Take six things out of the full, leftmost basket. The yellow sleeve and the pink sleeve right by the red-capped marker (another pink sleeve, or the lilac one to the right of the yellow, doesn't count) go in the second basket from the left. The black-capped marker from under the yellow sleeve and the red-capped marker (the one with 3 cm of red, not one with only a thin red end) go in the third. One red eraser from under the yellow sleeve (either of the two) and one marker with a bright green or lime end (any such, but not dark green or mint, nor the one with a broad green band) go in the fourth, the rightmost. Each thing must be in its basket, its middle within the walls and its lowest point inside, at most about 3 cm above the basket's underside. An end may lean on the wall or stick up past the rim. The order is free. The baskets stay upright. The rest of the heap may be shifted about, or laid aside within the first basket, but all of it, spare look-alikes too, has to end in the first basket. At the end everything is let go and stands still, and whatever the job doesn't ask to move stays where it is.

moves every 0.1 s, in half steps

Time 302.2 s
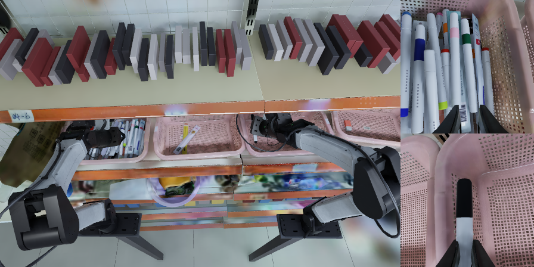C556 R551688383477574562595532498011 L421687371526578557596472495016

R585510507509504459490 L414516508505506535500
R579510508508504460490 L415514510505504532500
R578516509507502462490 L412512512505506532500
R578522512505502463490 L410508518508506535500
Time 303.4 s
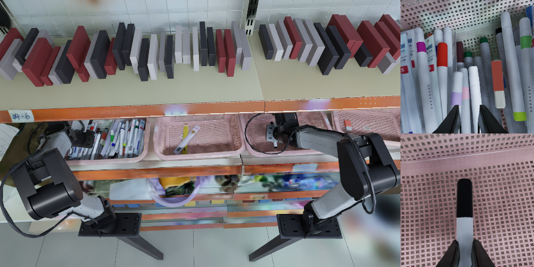C556 R574706387503580559600500495011 L386697377496581559599513489016

R516546521496496499490 L454524539507500518500
R510534518 L465520533507500513500
R507518513 L475508520506498508500
R502498510503498500524 L483490512507498507500
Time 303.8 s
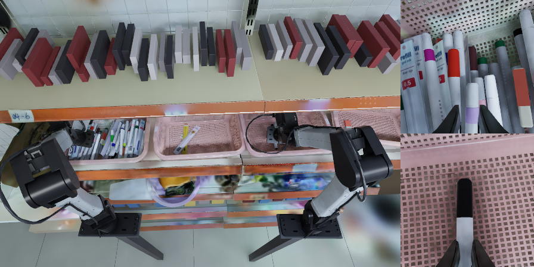C556 R577712389503582557600500495013 L382701381492580560597519487016

R500494508503498500524 L486490506506496506500
R502496507503498500519 L487492504504496504500
R501498504 L489492503503496503500
R501498504 L492494500
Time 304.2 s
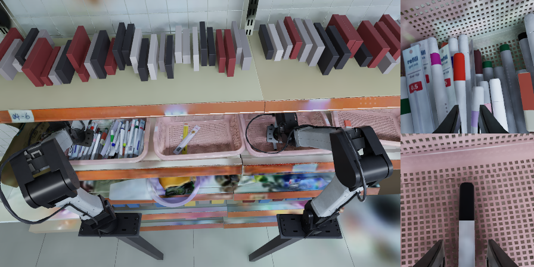C556 R576712390502581558600500496033 L381700382491579561597521488016

L494496500
L496496499
L497496500
R500478489
R501456479
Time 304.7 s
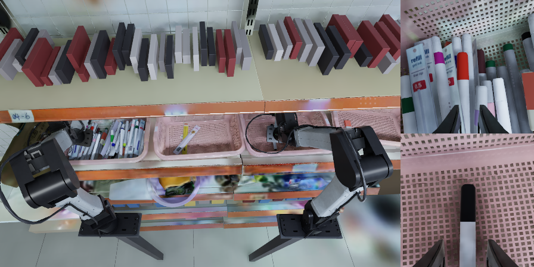C556 R576711389502581558600500497033 L380700382490578561597521489016

R500434472503502500500
R501422473508502500500
R501432473510502498500
R503448475507502498500
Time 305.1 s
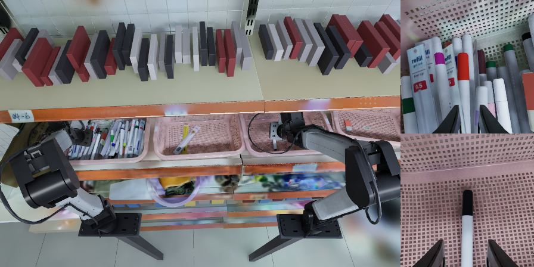C556 R576701387501578563600501497033 L380700382490578561597521489016

R503470477
R504478479500504497500
R504482482501504496500
R503478483503504497500
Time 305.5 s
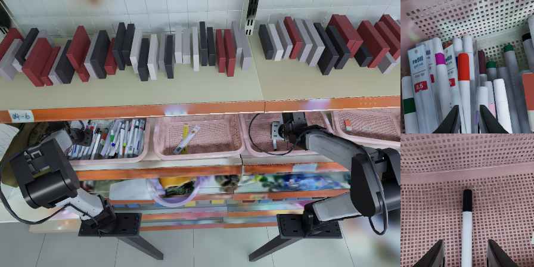C556 R576696385501577564600500498033 L380700382490578562597522489016

R503476486504504499500
R503476486504504499500
R504478487504504499500
R503478486506504500500
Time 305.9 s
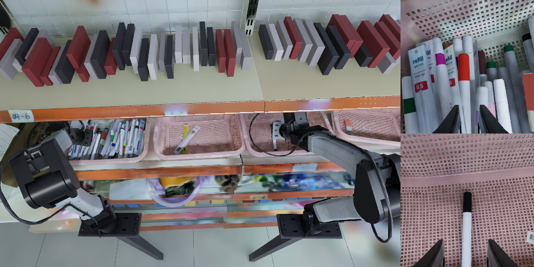C556 R576693384501575566600500498033 L380700382490578562597521489016

R504484487
R503490489
R501494493
R501496493
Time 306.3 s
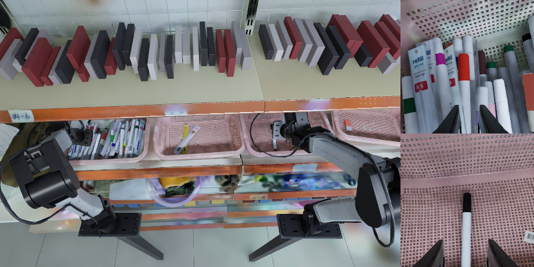C556 R576692384501574567600500498033 L380700382490578562597521489016

R503496494
R503496494
R503496494
R501496496
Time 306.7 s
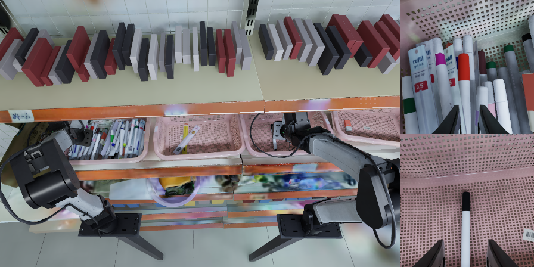C556 R576691383502574567600500497033 L380700382490578562597521489016

R500498497
hold
hold
hold
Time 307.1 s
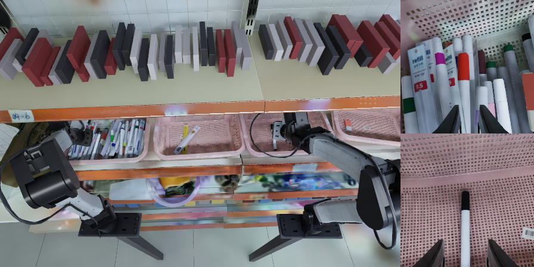C556 R576691383503574567600500496033 L380700382490578561597521489016

hold
L504504490496498499500
L507510482489496497500
L510514473483494497500
L512518467477494497500
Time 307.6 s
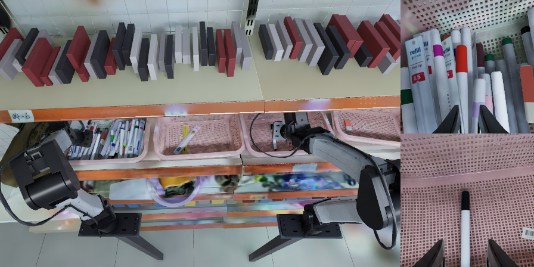C556 R576691383503574567600500496033 L380700380489581558598520490016

L511522469477494497500
L512524473479494499500
L512522479484496499500
L508522489487498499500
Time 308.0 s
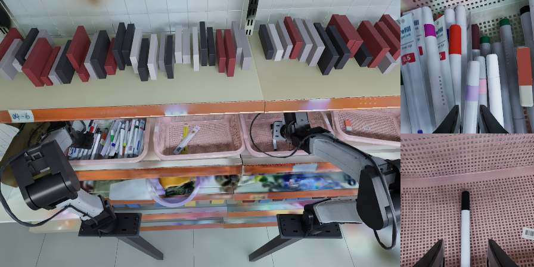C556 R576691383503574567600500496033 L381702376488585551598519492016

L506524497492498500500
L504526504494500500500
L504530507
L502530507
